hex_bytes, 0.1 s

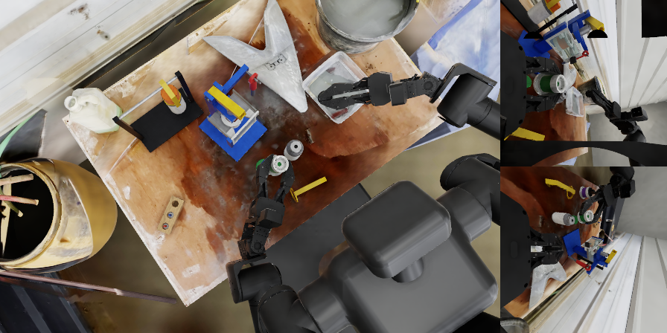R 201 1024 313, -89 46 -4, -22 -33 92, 9. L 78 1079 150, 24 21 95, 91 29 -30, 46. Camera 1210, 0 99 12, 100 0 0

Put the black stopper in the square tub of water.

7B78367EE7E67D67EBFFF800800800800800800FEE
